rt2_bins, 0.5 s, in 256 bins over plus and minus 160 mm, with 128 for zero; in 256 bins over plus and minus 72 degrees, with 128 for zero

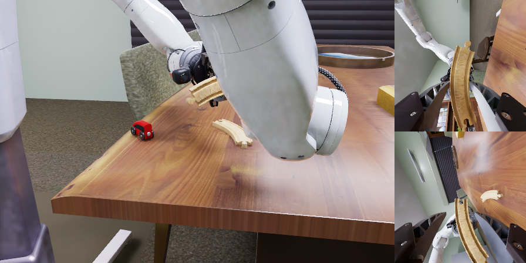R 474 21 169, 22 97 -11, -23 -5 -97, 59. L 417 71 163, 7 -100 -2, 12 3 -99, 39. Camera 226 -636 336, 18 92 -35, 98 -19 0

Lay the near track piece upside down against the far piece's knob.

0 131 137 126 128 128 128 74 128 128 128 128 128 128 255
